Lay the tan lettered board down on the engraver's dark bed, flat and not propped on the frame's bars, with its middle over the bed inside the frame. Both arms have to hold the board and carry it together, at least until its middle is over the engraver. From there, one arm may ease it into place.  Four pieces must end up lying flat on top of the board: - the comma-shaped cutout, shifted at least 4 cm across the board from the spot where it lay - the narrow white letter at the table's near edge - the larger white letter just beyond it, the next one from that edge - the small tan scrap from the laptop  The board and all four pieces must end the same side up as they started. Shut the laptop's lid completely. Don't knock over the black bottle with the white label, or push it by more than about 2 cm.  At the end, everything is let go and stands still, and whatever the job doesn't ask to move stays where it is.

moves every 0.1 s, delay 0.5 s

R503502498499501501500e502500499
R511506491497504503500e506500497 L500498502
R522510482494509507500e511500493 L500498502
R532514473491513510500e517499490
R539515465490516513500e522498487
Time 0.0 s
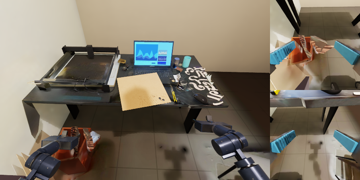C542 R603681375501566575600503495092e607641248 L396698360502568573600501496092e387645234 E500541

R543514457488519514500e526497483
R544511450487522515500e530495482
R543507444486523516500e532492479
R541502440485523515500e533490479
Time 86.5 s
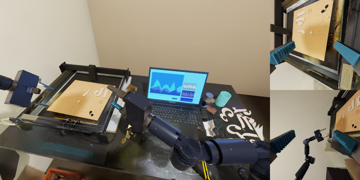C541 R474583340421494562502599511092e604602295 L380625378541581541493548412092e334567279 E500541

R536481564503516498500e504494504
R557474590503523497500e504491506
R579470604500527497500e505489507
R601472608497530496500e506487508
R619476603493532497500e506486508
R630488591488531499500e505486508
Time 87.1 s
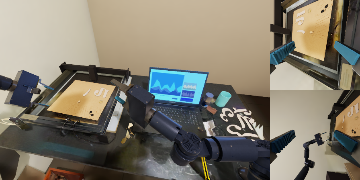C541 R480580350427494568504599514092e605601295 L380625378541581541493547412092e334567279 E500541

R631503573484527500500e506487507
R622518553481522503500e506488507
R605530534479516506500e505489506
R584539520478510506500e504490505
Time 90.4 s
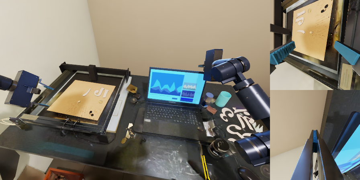C541 R599603428500553585499585447000e611593300 L380625378541581541493547412092e334567279 E500541

R500501495
R498496489
R498495488
R499497492
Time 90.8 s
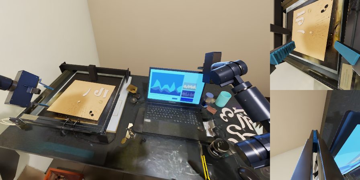C541 R599607428500553585499585447000e611595299 L380625378541581541493547412092e334567279 E500541

R499498491498500499500
R498498488497500499500
R498497487497500500500
R499498490497500500500
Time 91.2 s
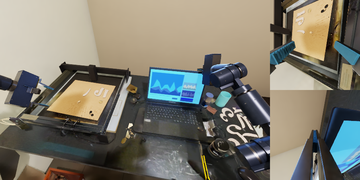C541 R598608425499553585499585447000e611598298 L380625378541581541493547412092e334567279 E500541

R498498490497500500500e495501501
R498498488496500500500e495501501
R497498487496500500500
R498498490
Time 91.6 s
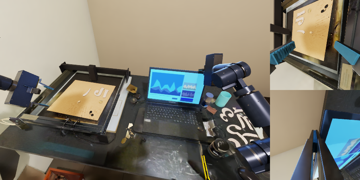C541 R598606421500555583500583445000e611599297 L380625378541581541493547412092e334567279 E500541

R498499490497500500500
R498500487496500500500
R497499486496500500500
R498500490497500500500
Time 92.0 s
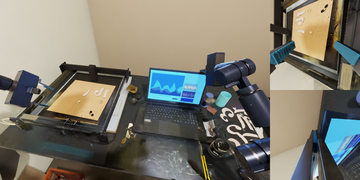C541 R597605415501560580500580440000e611598298 L380625378541581541493547412092e334567279 E500541

R498501490497500500500
R497501487496500500500
R497501486496499500500
R498501489497499500500
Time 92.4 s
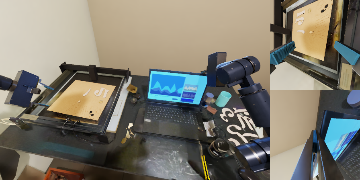C541 R596604410501563577500577437000e611598298 L380625378541581541493547412092e334567279 E500541

R498502489497500500500
R497502487496500500500
R498502486495500500500
R498502489496500500500
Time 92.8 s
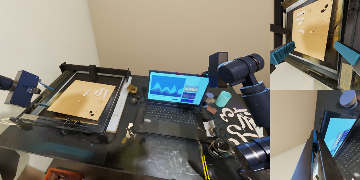C541 R596603406501566575500575434000e611598298 L380625378541581541493547412092e334567279 E500541

R498503489497500500500e494503500
R498504486496500500500e493503499
R497504486496500500500
R497502490497500500500
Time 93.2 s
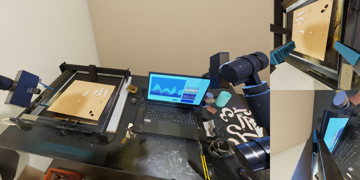C541 R595603401500570572500572430000e610598298 L380625378541581541493547412092e334567279 E500541

R498503489497500500500
R498504487496500500500
R497503487496499500500
R498503490497499500500
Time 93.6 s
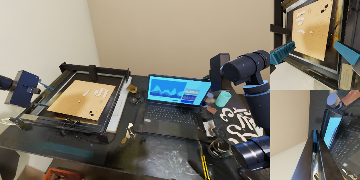C541 R594604396501574568500568426000e608598299 L380625378541581541493547412092e334567279 E500541

R498503490497500500500
R497504487496500500500
R497504486496500500500
R498503490
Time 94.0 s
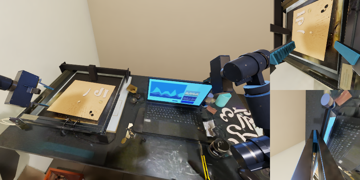C541 R593606390501577563500563423000e608598299 L380625378541581541493547412092e334567279 E500541

R498504490497500500500
R498505488496500500500
R498505488496500500500
R498504490
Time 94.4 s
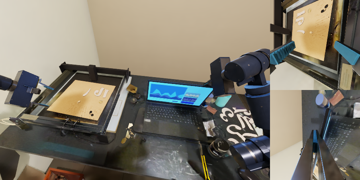C541 R592607385501581559500559419000e607598299 L380625378541581541493547412092e334567279 E500541

R498504491498500500500
R498505492497500501500
R498504493497500501500
R499503493
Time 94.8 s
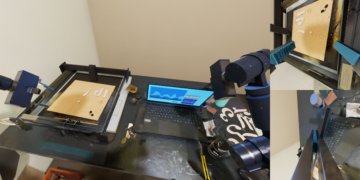C541 R591609380501584554500554416000e606599298 L380625378541581541493547412092e334567279 E500541

R499503494498500500500
R499503494
R499502496
R499502496498500500500
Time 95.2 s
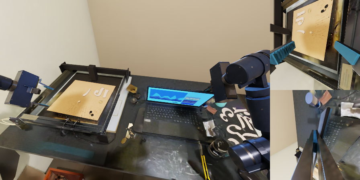C541 R590611377500586551500551414000e606599298 L380625378541581541493547412092e334567279 E500541

R499503496
R499503496
R499502497
R500502497499500500500
